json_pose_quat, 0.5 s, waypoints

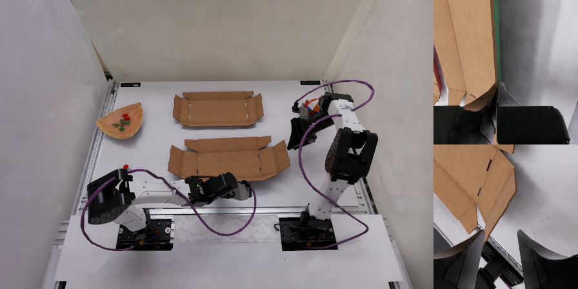R 305 -273 104, 0 64 -77, 35 -72 -60, 46. L 177 9 48, 53 -45 -72, -81 -4 -58, 2. Camera -181 18 937, 51 1 -86, 0 -100 -1
{"right": {"position": [0.305, -0.273, 0.104], "rotation": [0.336, -0.925, -0.169, -0.061], "gripper": 0.046}, "left": {"position": [0.177, 0.009, 0.048], "rotation": [0.053, -0.618, 0.691, -0.372], "gripper": 0.002}}

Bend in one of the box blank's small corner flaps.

{"right": {"rotation": [0.336, -0.925, -0.169, -0.060]}, "left": {"position": [0.132, -0.019, 0.052], "rotation": [-0.113, -0.687, 0.685, -0.213], "gripper": 0.000}}
